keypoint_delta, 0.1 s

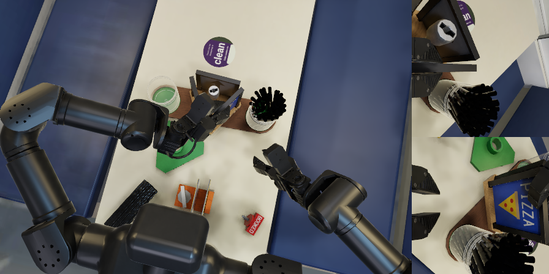R 171 1113 130, -32 85 42, 80 0 61, 29. L 48 1058 277, 50 70 51, 71 0 -71, 14. Camera 1259, -1 98 17, 100 1 0

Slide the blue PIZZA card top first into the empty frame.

R500500500496500497503500503 L501505501496499504504499496
